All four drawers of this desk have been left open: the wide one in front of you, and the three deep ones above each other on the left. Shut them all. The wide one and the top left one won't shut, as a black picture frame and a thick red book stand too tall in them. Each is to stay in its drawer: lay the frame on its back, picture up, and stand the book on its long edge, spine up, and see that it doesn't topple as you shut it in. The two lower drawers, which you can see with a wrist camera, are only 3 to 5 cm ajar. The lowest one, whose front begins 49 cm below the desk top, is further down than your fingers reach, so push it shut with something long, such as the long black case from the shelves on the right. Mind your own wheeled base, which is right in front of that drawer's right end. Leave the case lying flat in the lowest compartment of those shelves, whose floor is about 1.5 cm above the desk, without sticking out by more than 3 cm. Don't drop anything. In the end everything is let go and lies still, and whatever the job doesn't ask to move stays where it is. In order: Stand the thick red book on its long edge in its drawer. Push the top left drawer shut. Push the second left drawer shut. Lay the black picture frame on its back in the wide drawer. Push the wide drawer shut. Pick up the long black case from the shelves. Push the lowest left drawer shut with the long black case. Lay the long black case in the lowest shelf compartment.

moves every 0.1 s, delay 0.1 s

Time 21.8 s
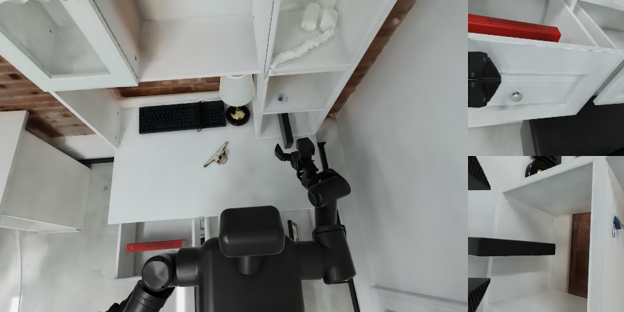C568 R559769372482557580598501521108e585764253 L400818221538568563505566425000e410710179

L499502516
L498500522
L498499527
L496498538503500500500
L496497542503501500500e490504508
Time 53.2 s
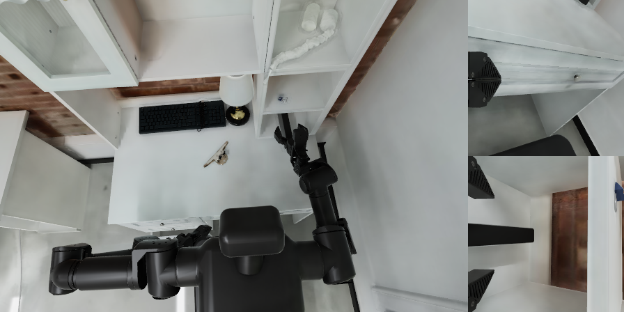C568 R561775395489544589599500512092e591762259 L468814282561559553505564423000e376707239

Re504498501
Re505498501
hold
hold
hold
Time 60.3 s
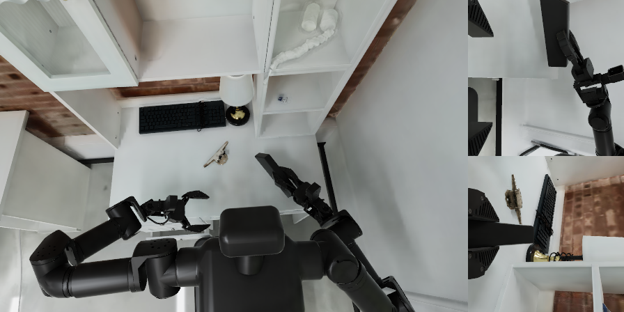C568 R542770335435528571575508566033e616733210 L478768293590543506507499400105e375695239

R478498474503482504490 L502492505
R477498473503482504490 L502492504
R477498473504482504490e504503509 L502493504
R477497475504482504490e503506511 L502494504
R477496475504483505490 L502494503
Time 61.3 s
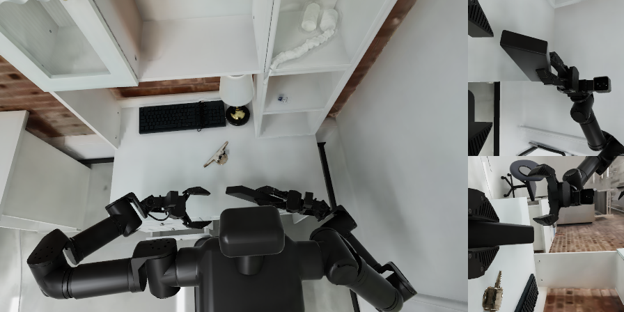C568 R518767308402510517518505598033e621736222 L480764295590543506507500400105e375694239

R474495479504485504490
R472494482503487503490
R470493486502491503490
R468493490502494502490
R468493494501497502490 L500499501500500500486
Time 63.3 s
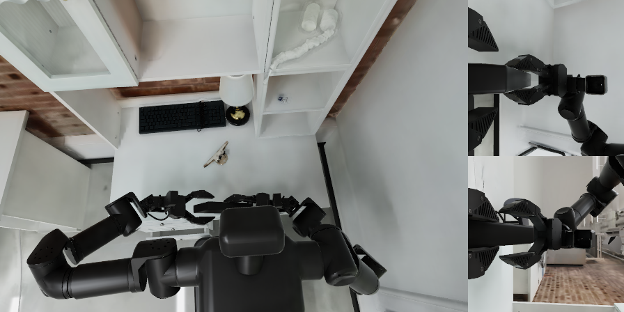C568 R488763296400504494494500600033e609751233 L480763296590542506507500400075e375694239

R499498500
R499498500
R499498500
R499498500
R499498500
hold
L500500500500500500460
L500500500500500500460
L500500500500500500460
L500500500500500500470
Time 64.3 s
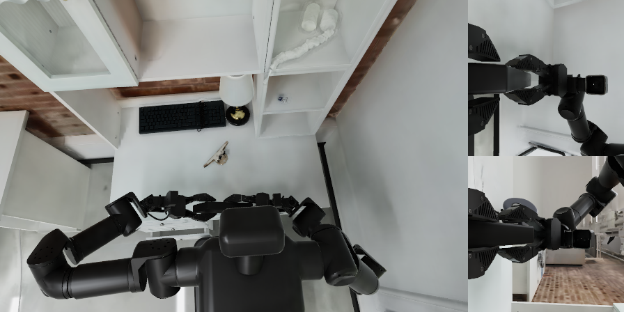C568 R488763296400503494494500600033e609751233 L480763296590542506507500400044e375694239

L500500500500500500482
L500500500500500500488
L500500500500500500488
L500500500500500500488
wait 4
R500500500500500500540
R500500500500500500540
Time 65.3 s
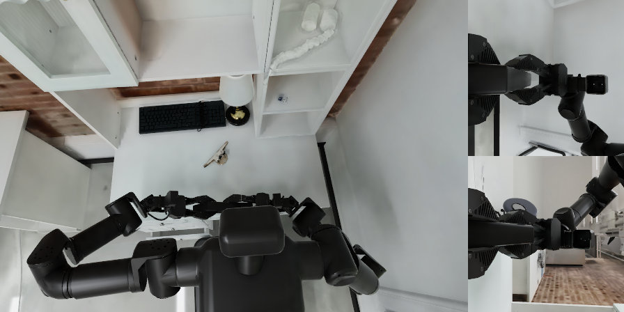C568 R487762296400503494494500600035e609751233 L480763296590543506507500400033e375694239

R500502499500499499540
R501503499500499499540
R501502500500500499539
R501503500499500499529
R501503499499500499516
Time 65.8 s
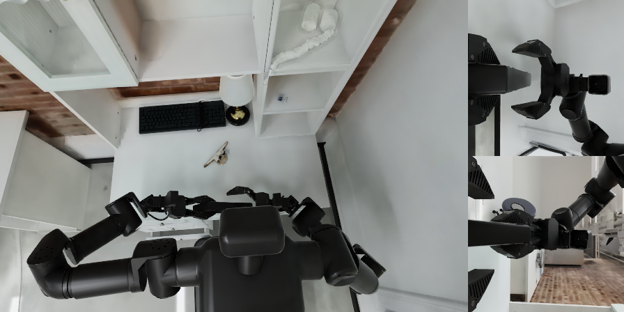C568 R487762296400503493493499600097e609752234 L480764296590543506507500400033e375694239

R501503499500500499505
R501503499
R501504500
R501504500
R501503499 L486495499
R501504499 L472490498
R501504500 L464490499
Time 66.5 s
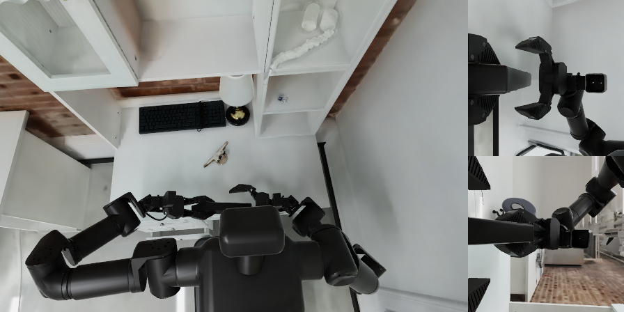C568 R487761296400503493493499600108e609752234 L477761295591542506506500400033e375692238

R501504500 L465490498
R501504500 L467494495
R501504499 L468498492500499502490
R501504499 L470504487500499504490
R501503500 L472507483501500505490
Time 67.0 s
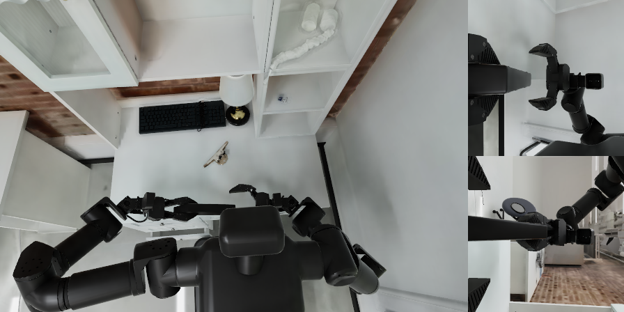C568 R487761296400503493493499600108e609752234 L460758292590543506507501400033e376683231

R501503500 L474512478501500506490
R501503500 L475515477500499506490
R501503500 L476517476500499506490
R501503500 L476517475501499506490e505486496
R500502499 L476517476501499506490e504487497
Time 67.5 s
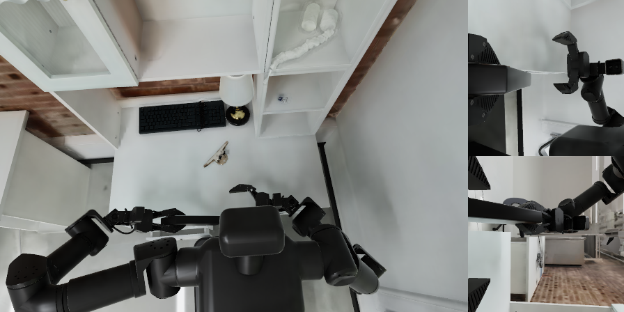C568 R487762296400503493493499600108e609752234 L448763282585552508506505400033e379676226

R500502499 L475518476500499507490
L476519478500499507490
L477520479500499507490
L478521481501498508490
L478522483501498508490
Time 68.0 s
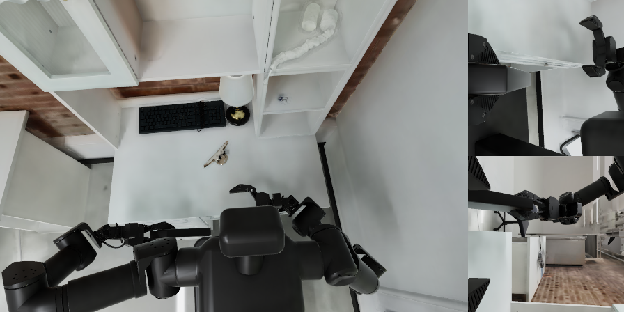C568 R487762296400504493493499600108e609751234 L437773270579561509506507400033e380672224

L479523484501499508490
L479525486501499508490
L480526488501498509490
L480529489501498509490
L482529491501498509490
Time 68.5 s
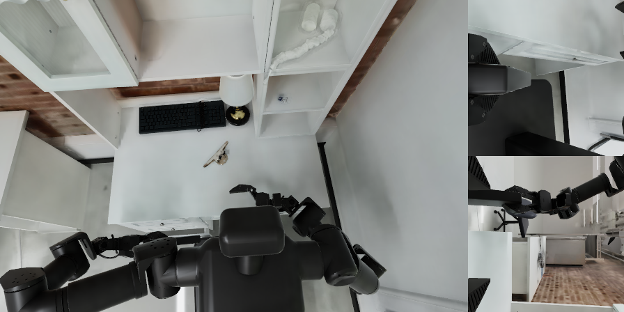C568 R487762296400504494493499600108e609751234 L427785263569572513507511401033e381672222

L482531492500498510490
L483532493500498510490e497503506
L484533494501498510490e497504508
L484534492500499511490
L483533492500499511490
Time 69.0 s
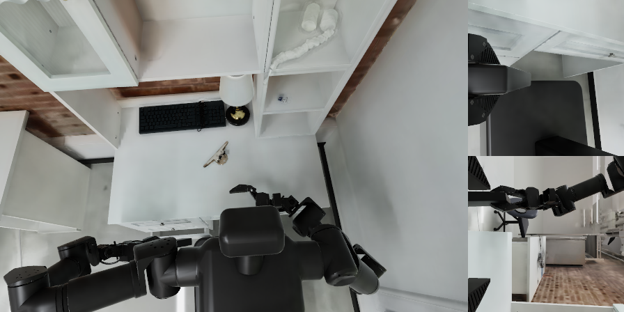C568 R487762296400504493493499600108e609751234 L418801260555582516508514401033e379675223

L485532493501499510490
L485533493501498510490
L485533493500498510490
L486533493500498510490
L487533494501499509490
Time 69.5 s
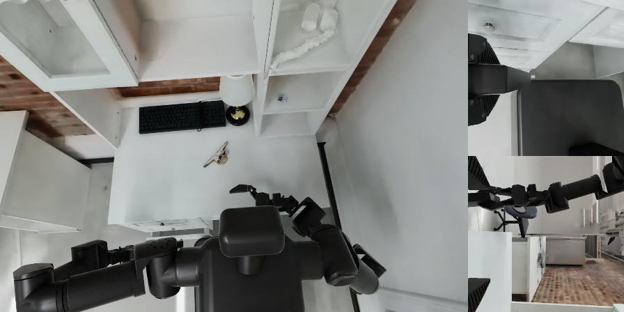C568 R487762296400504493493499600108e609751234 L410818258538591519508518402033e378680226

L488534493501499509490
L487535494500499509490
L487535493500499508490
L489535495501499508490
L488535494501498508490
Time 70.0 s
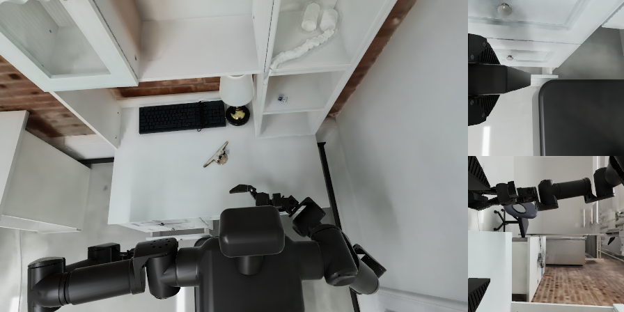C568 R487762296400504493493499600108e609751234 L405835257524594522507521403033e376691230

L490535495500499507490
L489536495500499507490
L490536497501499507490
L491536496501499507490
L492536496501499507490
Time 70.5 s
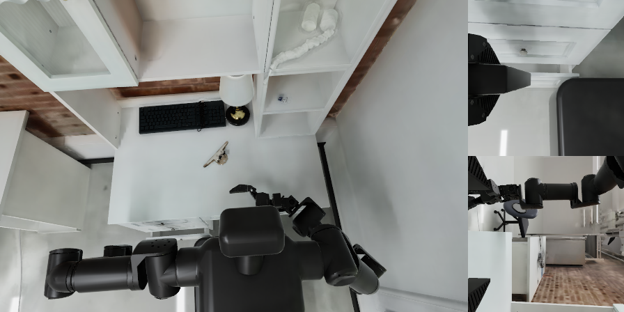C568 R487762296400504493493499600108e609751234 L401852257513596525508524403033e376706238

L492536497501499506490
L492536497500500506490
L491537498500500506490
L491537498501499506490e514535501
L491537498501499506490e516535498
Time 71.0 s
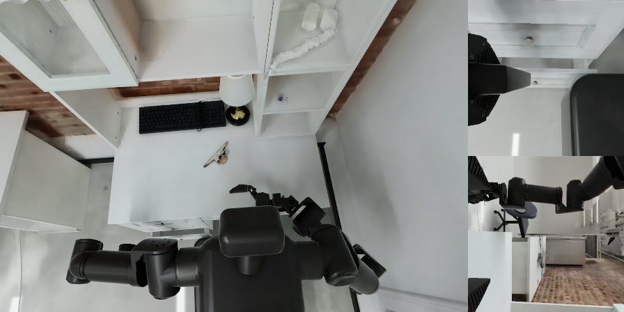C568 R487762296400504493493499600108e609751234 L400871257504596527507527404033e381723244

L490536498501499506490
L491536500502499506490
L490535502502499507490
L491534501501500506490
L491525511501500505490
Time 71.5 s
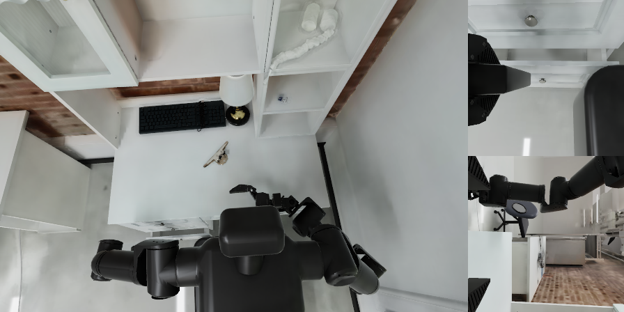C568 R487762296400504493493499600108e609751234 L398889257495595529507530405033e390740245

L489517520501500504490
L490508527
L492502529
L493499527
L493499523
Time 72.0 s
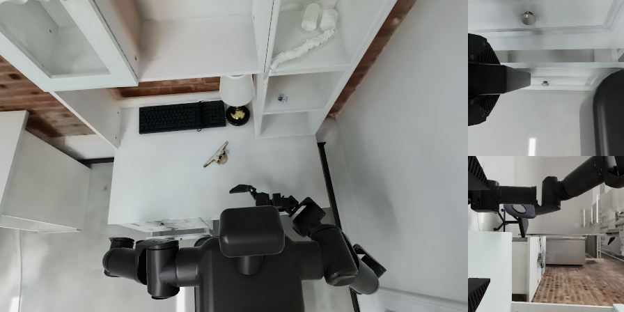C568 R487762296400504493493499600108e609751234 L397896264492596528507528404033e396747248

L494499522
L494499520
L494499518
L494498517
L495498516
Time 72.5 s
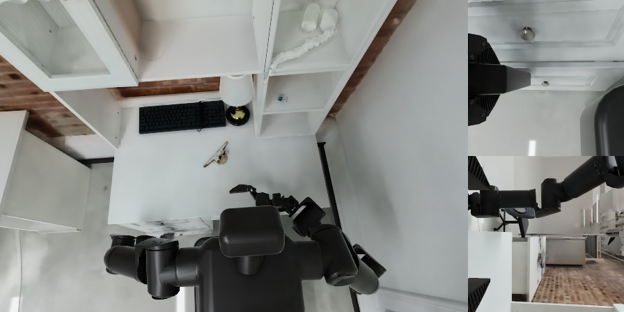C568 R487762296400504493493499600108e609751234 L396896271492596529507529405033e397747250

L495499515
L495499515e501501498
L495498515e500501498
L495498513
L495498511
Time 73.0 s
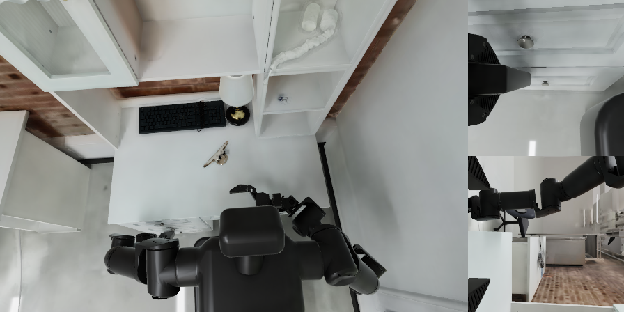C568 R487762296400504493493499600108e609751234 L396896274492596528506529404033e398748250

L494498511
L494498511
L495498511
L495498511
L495498511
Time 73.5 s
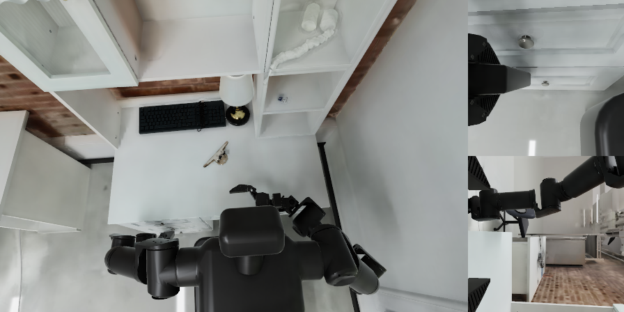C568 R487762296400504493493499600108e609751234 L396896274492596528506528404033e396746249

L495497511
L495497510
L496480495
L497462479
L500451472501504500490
L507451470498508498490
L510447479498512496490
L508443489499516495490
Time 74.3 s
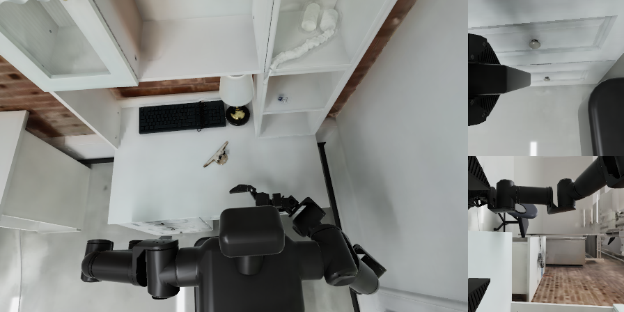C568 R487762296400504493493499600108e609751234 L397876264496595530499529404033e384729244

L507442492499517495490
L508442492498517495490
L509443494499517495490
L509443497501517494490
L511445500502516493490
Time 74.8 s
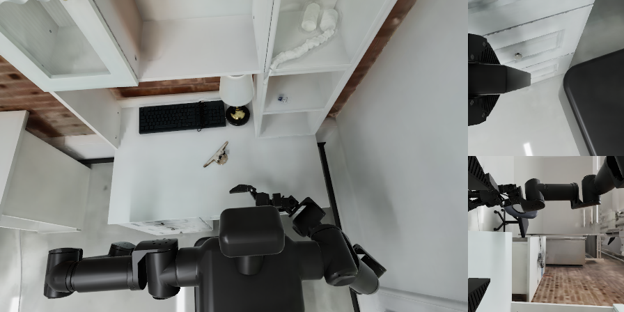C568 R487762296400504493493499600108e609751234 L401847259514596525472528408033e375701237

L511446502502516493490
L513447504504516492490e504455499
L513448507505515491490e506458504
L515450505505516491490
L515451507506515490490
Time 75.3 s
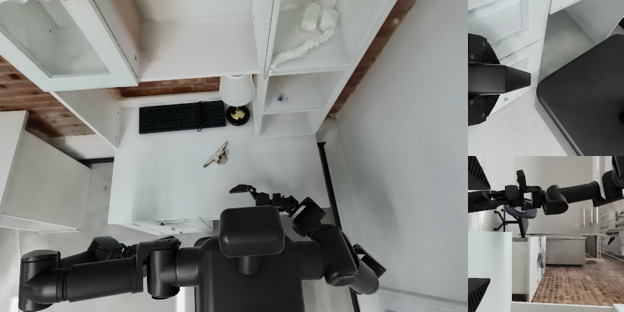C568 R487762296400504493493499600108e609751234 L409820259536590523453539421033e377679233

L516451508507514489490
L515451510507515489490
L516452511507515490490
L516452512507514490490
L517455512507513490490e507482505
